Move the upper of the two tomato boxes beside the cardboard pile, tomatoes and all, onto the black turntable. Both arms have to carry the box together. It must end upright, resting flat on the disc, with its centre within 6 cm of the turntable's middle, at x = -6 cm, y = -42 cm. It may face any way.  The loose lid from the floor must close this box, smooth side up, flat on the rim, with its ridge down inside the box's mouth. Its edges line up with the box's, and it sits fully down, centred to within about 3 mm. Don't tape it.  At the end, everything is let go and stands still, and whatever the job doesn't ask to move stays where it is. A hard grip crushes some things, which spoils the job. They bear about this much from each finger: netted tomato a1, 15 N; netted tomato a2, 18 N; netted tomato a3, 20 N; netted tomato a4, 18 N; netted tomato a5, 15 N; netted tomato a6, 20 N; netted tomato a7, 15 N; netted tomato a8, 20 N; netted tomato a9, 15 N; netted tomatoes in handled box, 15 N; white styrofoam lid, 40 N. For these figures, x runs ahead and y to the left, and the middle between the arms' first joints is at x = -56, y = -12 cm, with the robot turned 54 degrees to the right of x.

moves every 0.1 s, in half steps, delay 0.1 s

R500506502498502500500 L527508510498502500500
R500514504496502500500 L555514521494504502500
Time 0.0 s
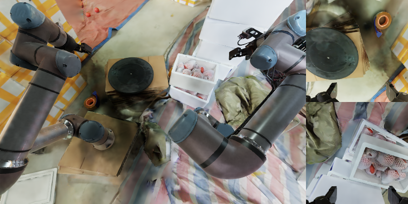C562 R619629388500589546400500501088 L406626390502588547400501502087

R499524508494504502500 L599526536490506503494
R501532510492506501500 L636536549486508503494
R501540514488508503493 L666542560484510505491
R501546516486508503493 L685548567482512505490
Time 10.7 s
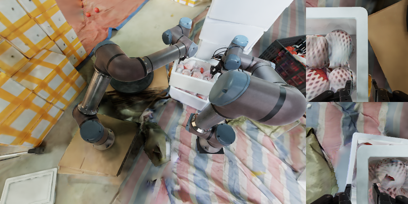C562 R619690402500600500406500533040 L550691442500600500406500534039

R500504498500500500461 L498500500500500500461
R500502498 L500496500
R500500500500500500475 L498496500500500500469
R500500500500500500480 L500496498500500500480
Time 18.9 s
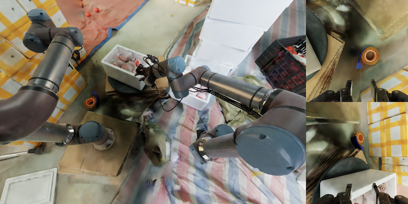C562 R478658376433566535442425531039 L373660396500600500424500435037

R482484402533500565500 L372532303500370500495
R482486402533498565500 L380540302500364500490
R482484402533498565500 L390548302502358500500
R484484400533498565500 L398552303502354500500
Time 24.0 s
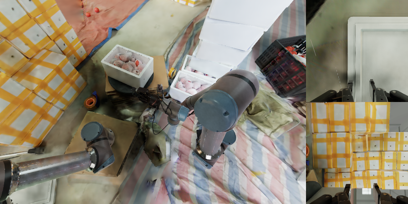C562 R473654349411500546500400501042 L298746197500600500479500598032

L498574494
L500552498
L498538498
L500526500
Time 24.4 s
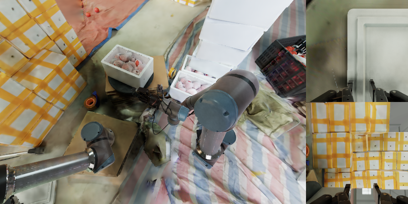C562 R473654349411500546500400501042 L298756196500600500479500598032

L500516500
L500510500
L500506500
L500504500500502500468
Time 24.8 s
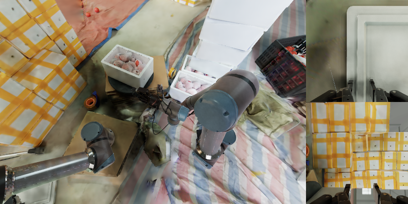C562 R473654349411500546500400501042 L298758196500600500479500598032

L500502500500502500468
L500500500500502500468
hold
L500496500500500500476
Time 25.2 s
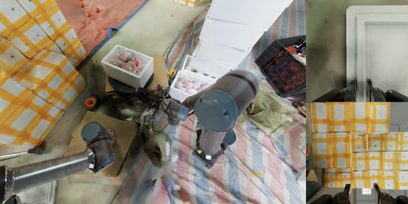C562 R473654349411500546500400501042 L298759196500600500479500598019

L500494500500500500485
L500484500500500500485
L500472500500500500485
L500454500
L498440500
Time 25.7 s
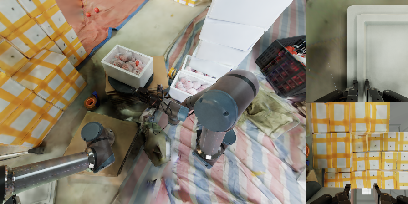C562 R473654349411500546500400501042 L298758196501600500480500598015

L498430500
L498426500
L498440500
L498458500
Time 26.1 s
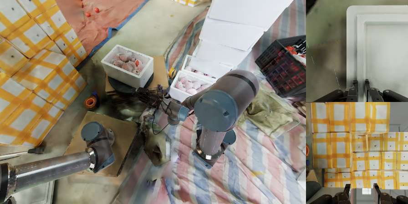C562 R473654349411500546500400501042 L298751196501600500480500598015

L498474500
L498484500
L498490500
L498492500
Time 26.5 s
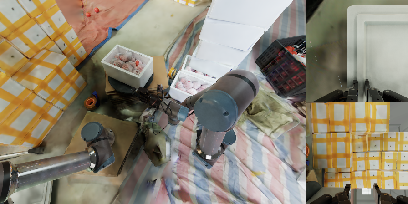C562 R473654349411500546500400501042 L298747196501600500480500598015

L498494500
hold
hold
hold
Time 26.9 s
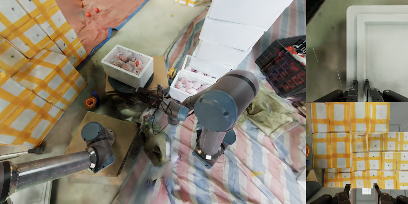C562 R473654349411500546500400501042 L298746196500600500480500598015

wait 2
L504470500
L508440499500504500490
L512386499
L518342499500508500490
L532310505500516500490
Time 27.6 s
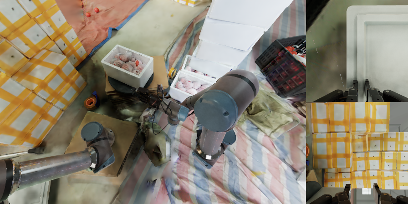C562 R473654349411500546500400501042 L298740196500600500480500598015

L545292510500522500490
L578298526500540500490
L607310541500556500490
L639340562500576500490
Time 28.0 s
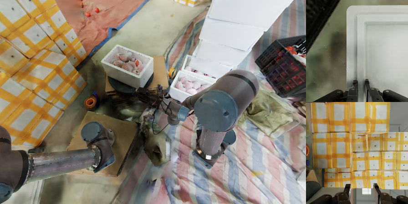C562 R473654349411500546500400501042 L303716197500600500490500599015

L664366578500590500490
L670386600500602500490
L671398618500612500490
L645406646500620500490
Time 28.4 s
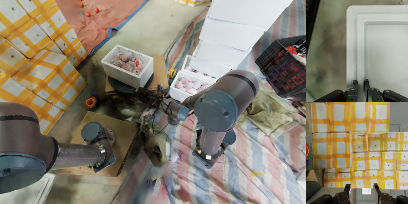C562 R473654349411500546500400501042 L321698206500600500525500597015

L621410668500626500490
L581416689500624498490
L550420705500622498490
L515426712500612498490
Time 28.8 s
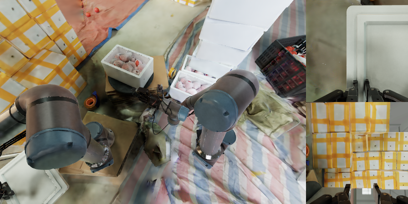C562 R473654349411500546500400501042 L335686225500600500569501572015

L492430716500604500490
L470436716500594500490
L456440717500588500490
L452442721500582500490
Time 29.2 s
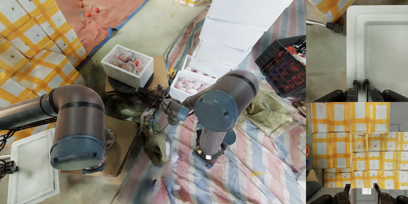C562 R473654349411500546500400501042 L335677251500600500593500536015

L450444723500578500490
L458444725500574500490
L467448726500572500490
L483450729500570500490
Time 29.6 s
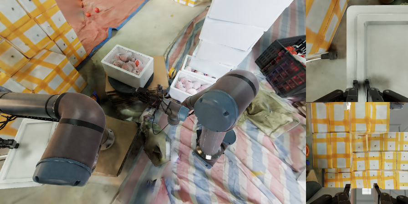C562 R473654349411500546500400501042 L329670278500600500600500503015

L495454730500570500490
L513458730500570500490
L529462729500570498490
L550468727500568498490
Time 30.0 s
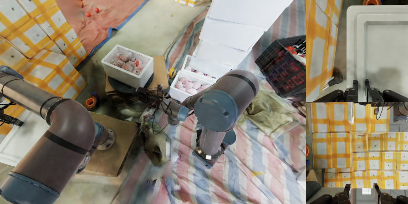C562 R473654349411500546500400501042 L327664305499600500597501474015

L566472724500568498490
L584476720500570500490
L599478713500572500490
L616480704500574500490
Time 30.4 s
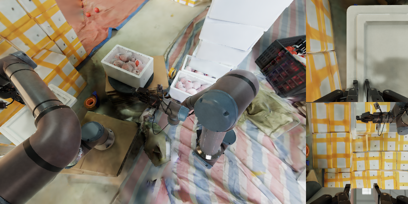C562 R473654349411500546500400501042 L334661332500600500585500447015

L631480695500576500490
L645482684498578500490
L658482673498580500490
L672482660498580500490
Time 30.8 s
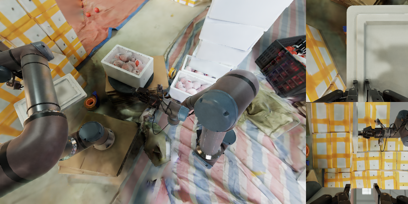C562 R473654349411500546500400501042 L349658357500600500564500424015

L683482647500582500490
L694482632500582500490
L703484619500582500490
L713484600500582500490
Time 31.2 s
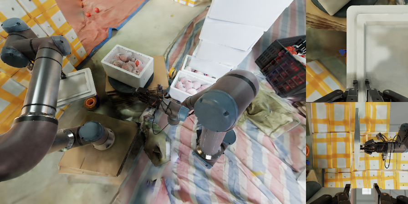C562 R473654349411500546500400501042 L370656375500600500535500406015

L718484586500584500490
L725482565500584500490
L729482551500584500490
L730482535498582500490
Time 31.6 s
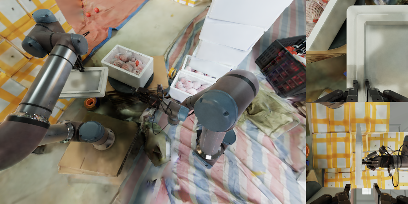C562 R473654349411500546500400501042 L396653386500600501501501400015

L731484525498582500490
L707486515498572500490
L682488511500564500490
L628492504500544500490
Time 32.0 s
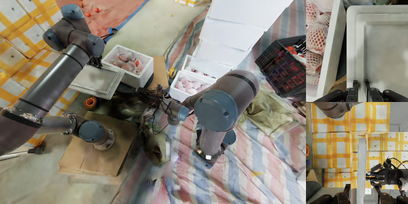C562 R473654349411500546500400501042 L422651390500600500468500405015

L582496503500528500490
L546498502500516500490
L522500500500508500490
L510500501
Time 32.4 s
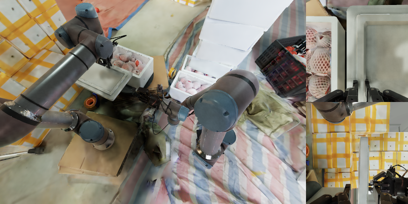C562 R473654349411500546500400501042 L435650391500600500455500411015

L504500500
hold
hold
hold
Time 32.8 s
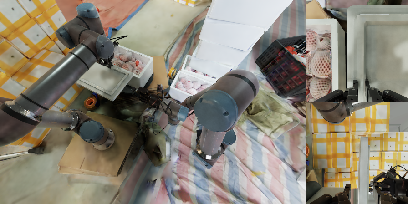C562 R473654349411500546500400501042 L436650391500600500454500411015

hold
R475494512498500502500
R450490524496502502500
R429490534
R416492541
R425496538
R435498531
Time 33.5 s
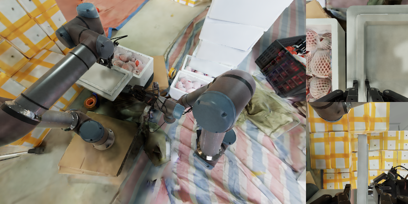C562 R466652353411500546501400502042 L435650391500600500454500411015

R452500524
R466502517
R477502512
R485502507
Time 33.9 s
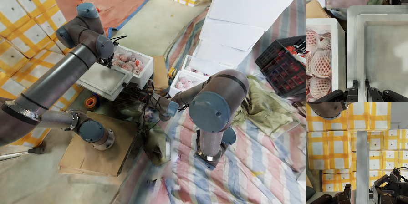C562 R459652356412500547501400503042 L435650391500600500454500411015

R492502505
R494502503
R496504502500500502460
R498504502500500502460
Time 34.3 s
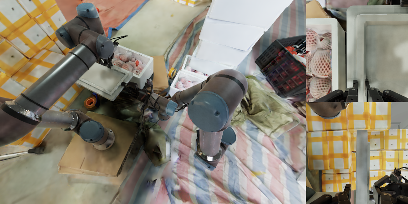C562 R458652356412500547501400503042 L435650391500600500454500411015

R500502500500500500460
hold
R502500500500500500473
R502500500500500500480
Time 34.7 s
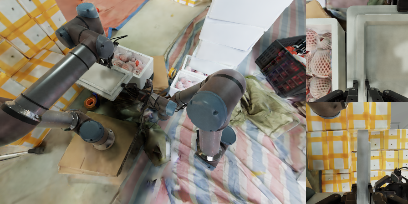C562 R458652357412500547501400503020 L435650391500600500454500411015

R502500500500500500480
R502500500500500500480
L500502500500500500520
L500500500500500500520
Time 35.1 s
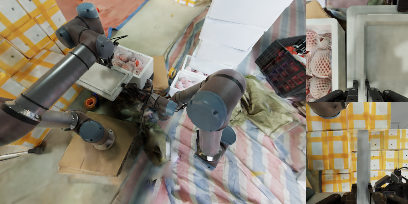C562 R458652357412500547501400503020 L436650391500600500454500411014

L500472500500500500520
L500444500500500502521
R502498502483500509490 L514416527500520502525
R502496504466500517490 L530398555500540502509
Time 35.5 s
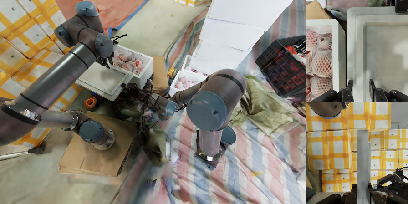C562 R458653357412500547501400503020 L436648391500600500453500411033

R505496510437500533490 L552404601500572500517
R507496515414500545490 L571414636500598500517
R509496517395500556490 L585428661500616500524
R509496519383500561490 L592438678500628500521
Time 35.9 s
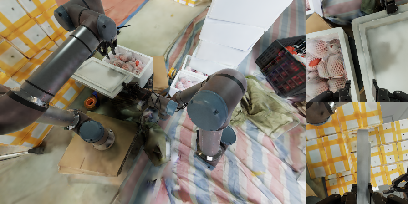C562 R459652358412500547513404525020 L441636401500600501433500426043

R510496521376500564490 L597444685500634500526
R514496523374500566490 L599448689500636500520
R520498530372500568490 L599450689500636500525
R525500534372500568490 L597452687500636502520
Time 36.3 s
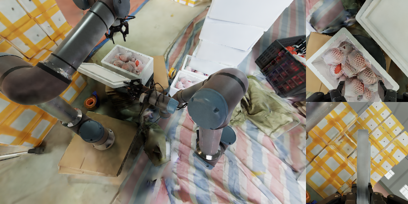C562 R460652360411500547535434567020 L453628423500600501404501472064

R536500545372502568490 L587458666500620502520
R546502552372502566490 L574464645500606502515
R565504569370502566490 L552476601498574500511
R582506583370502566490 L533486565498548500505
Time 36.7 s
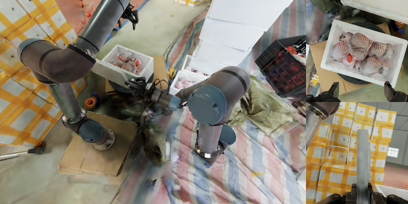C562 R464652365412501547546489588020 L463623443500600501403500523083

R598510596370500566490 L517494536498526500500
R610512605370500566490 L509498517500512500500
R617514612370502566490 L503500508
R621514614370502566490 L500502504
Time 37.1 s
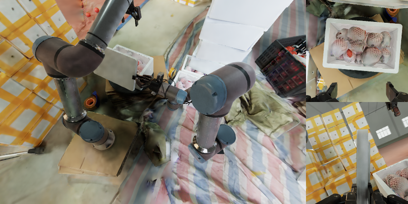C562 R475653376412502547542548577020 L466621449500600500407500538087

R621520614375502562490
R619524612381502560490
R610538607393502553490
R602548601406502546490
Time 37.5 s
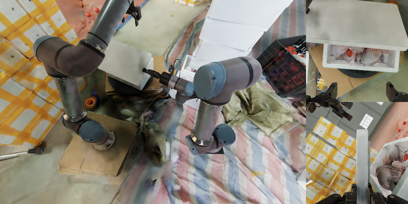C562 R489655390411503546524588540020 L466621449500600500408500539087

R589554590425502538490
R580558581437500533490
R557546559456500522490
R537532539473500516490
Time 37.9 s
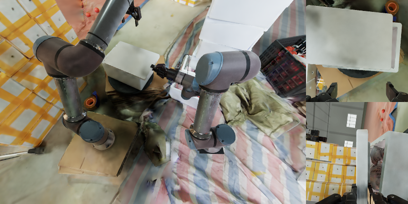C562 R501661401411503546507599507020 L466622450500600500408500538087

R520520522485500509490
R509510511492500503490
R505506506
R502504504
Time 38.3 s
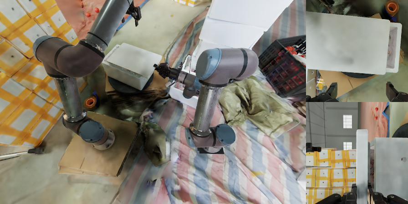C562 R504664404411503545502600499020 L466622449500600500408500538087

hold
hold
hold
hold
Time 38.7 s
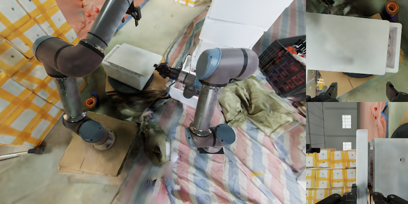C562 R504664405411503545502600497020 L466622449500600500408500538087

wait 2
R484496505
R467494511
R454494518
R446494522500498500490
R446500524
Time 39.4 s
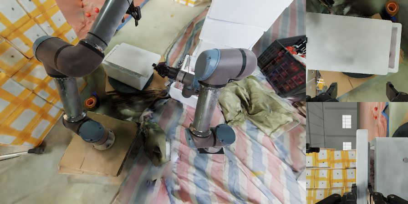C562 R501664406411503545503600498020 L466621449500600500408500538087

R448504524
R458512519
R469516515
R479520508
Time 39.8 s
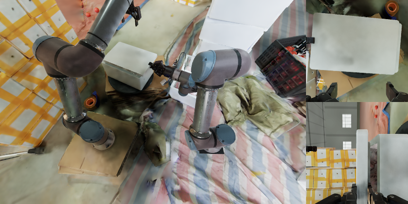C562 R495664409411503545503600498020 L466621449500600500408500538087

R488520505
R494520502
R498520502
R500516500
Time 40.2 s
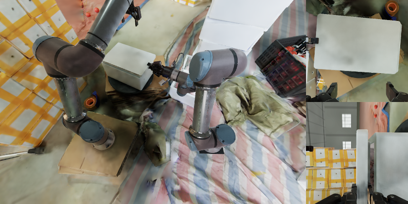C562 R493666410411504545503600498020 L466621449500600500408500538087

R500510500
R500506500
hold
hold
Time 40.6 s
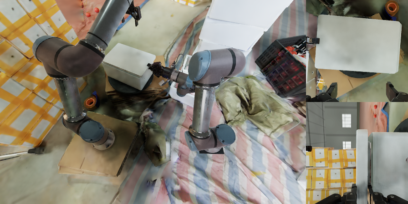C562 R493668410411503545503600498020 L466621449500600500408500538087

hold
hold
R500500500500500502514
R500500500500500500514
R500500500500500500514
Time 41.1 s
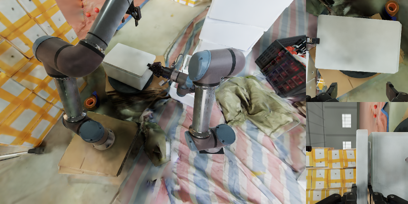C562 R493668410411503545503600498020 L466621449500600500408500538087

R500500500500500500514
R519500490500500500510
R536500481
R538518481502500502500
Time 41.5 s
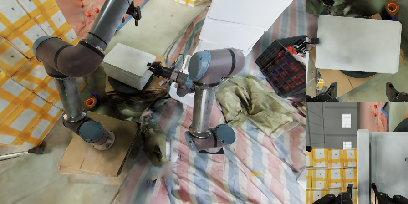C562 R494668410411503545502600497034 L466621449500600500408500538087

R534534483504500504500
R515542493504500504500
R500546502
R485534509
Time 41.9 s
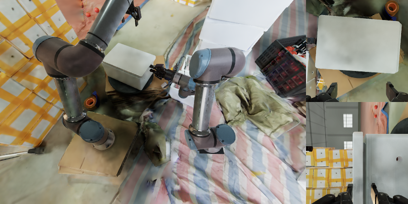C562 R497671408410502544501600499034 L466621449500600500408500538087

R475520514
R469512515
R464506517
R473504514
